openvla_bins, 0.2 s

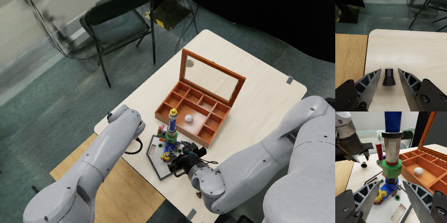R 32 126 853, -40 -43 81, 89 -41 22, 48. L -185 93 947, -27 23 94, 63 -70 35, 39. Camera 902, 0 -47 -88

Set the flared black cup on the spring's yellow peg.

128 128 128 128 128 128 158 127 129 131 128 128 128 127
